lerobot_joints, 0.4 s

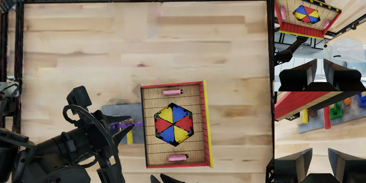R joints 41 133 114 -70 42 -41, -207 -39 115, 49 44 -75, 0 -86 -51, 30. L joints -16 92 102 -52 -31 -27, -33 33 364, 32 -76 -56, 91 41 -4, 13. Camera 3 -4 870, 5 3 -100, 0 -100 -3
{"right_j1.pos": 40.7, "right_j2.pos": 132.7, "right_j3.pos": 114.1, "right_j4.pos": -70.4, "right_j5.pos": 41.8, "right_j6.pos": -41.3, "right_grip.pos": 37, "left_j1.pos": -16.4, "left_j2.pos": 92.1, "left_j3.pos": 102.2, "left_j4.pos": -52.0, "left_j5.pos": -31.4, "left_j6.pos": -27.2, "left_grip.pos": 16}

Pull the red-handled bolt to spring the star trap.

{"right_j1.pos": 35.9, "right_j2.pos": 135.3, "right_j3.pos": 107.7, "right_j4.pos": -70.0, "right_j5.pos": 46.4, "right_j6.pos": -45.9, "right_grip.pos": 38, "left_j1.pos": -16.4, "left_j2.pos": 92.1, "left_j3.pos": 102.2, "left_j4.pos": -52.0, "left_j5.pos": -31.4, "left_j6.pos": -27.2, "left_grip.pos": 15}
